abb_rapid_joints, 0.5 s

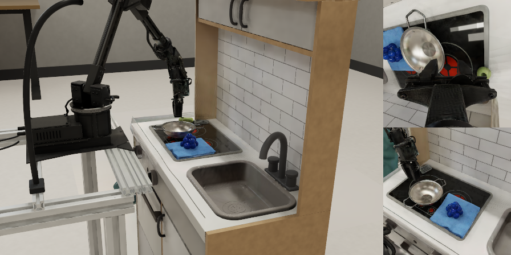R joints 38 31 13 -17 63 58, 268 155 108, -4 -39 -92, 16 91 -39, 31. Camera -100 -1027 513, 31 89 -34, 95 -33 1
MoveAbsJ [37.8,31.1,13.0,-16.9,62.7,57.5], vmax, fine, tool0;
g_MoveTo 31.3;

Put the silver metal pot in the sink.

MoveAbsJ [36.7,34.2,15.9,-17.8,57.9,58.4], vmax, fine, tool0;
g_MoveTo 0.0;
